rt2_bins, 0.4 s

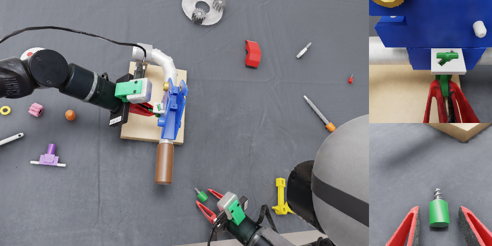R 180 -28 17, 68 52 -52, 61 -79 0, 36. L 382 116 108, -14 -84 -53, -99 16 0, 6. Camera 153 198 700, 31 -25 -92, -10 -97 24

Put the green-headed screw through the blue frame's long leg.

0 130 130 127 128 128 128 156 128 128 128 128 128 128 255
